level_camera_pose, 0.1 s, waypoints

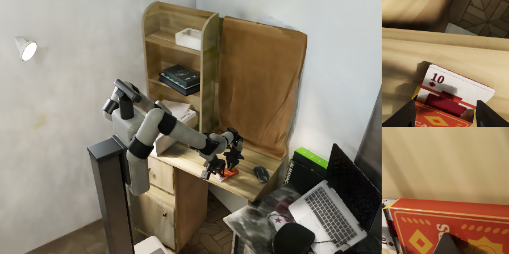R 207 1307 1505, -29 94 -16, 81 33 48, 0. L 150 1297 1453, 34 94 9, -79 22 57, 45. Camera 1335, 0 56 83, 100 0 0
R552827626471594484581533548000 L537824613534594509421522557045

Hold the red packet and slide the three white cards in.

R551828626470594484581534548000 L534826611537593504413533537034
